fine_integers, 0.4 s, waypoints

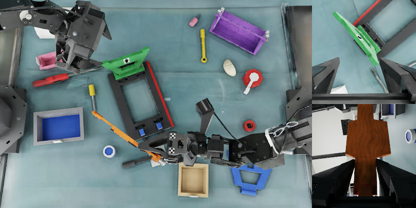R -87 24 144, 10 98 -15, -7 -15 -99, 29. L 141 132 183, 4 -51 -86, -92 32 -23, 59. Camera -155 2 783, 26 0 -97, 1 -100 0
-8707,2444,14417,-17189,1303,-368,2948,14147,13157,18252,15581,-23233,6763,5856

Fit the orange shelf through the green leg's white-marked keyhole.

-4936,1322,11648,-16113,3719,-3220,0,14453,12911,18414,15655,-23181,6861,5964
